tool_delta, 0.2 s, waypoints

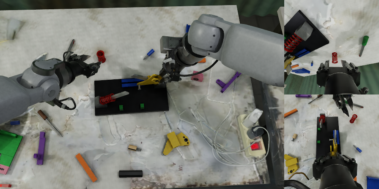R 60 913 397, -34 94 -1, -6 -1 100, 18. L -167 935 484, 34 71 61, -88 1 48, 47. Camera 996, 0 94 35, 100 0 0

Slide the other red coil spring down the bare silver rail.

R506499499501501500482 L500500500501500501501
